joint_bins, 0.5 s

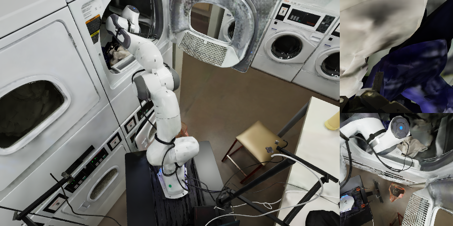R joints 3 34 12 -64 26 111 -42, 742 271 1489, 13 55 -82, -75 60 29, 88. Camera -351 84 2283, 56 -11 -82, -19 -98 0

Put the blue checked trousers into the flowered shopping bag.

132 138 129 141 126 124 130 255
